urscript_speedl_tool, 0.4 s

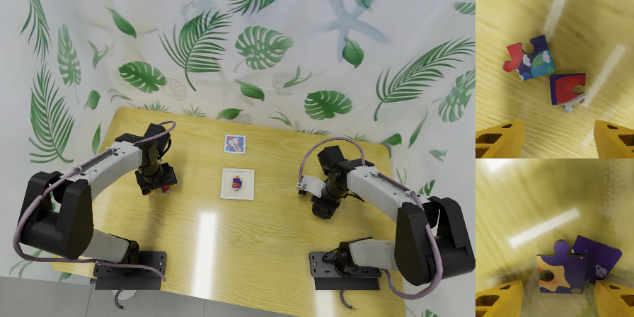R 283 829 272, 0 100 -1, 48 1 88, 49. L -233 800 320, 0 100 -1, 93 0 37, 49. Camera 844, 1 88 47, 100 -1 0

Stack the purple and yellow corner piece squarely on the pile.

speedl(in_tool([0.001, 0.000, 0.000, 0.00, 0.00, 0.00]), a=5) # right
rq_move(121) # right
speedl(in_tool([0.000, 0.000, 0.000, 0.00, 0.00, 0.00]), a=5) # left
rq_move(120) # left
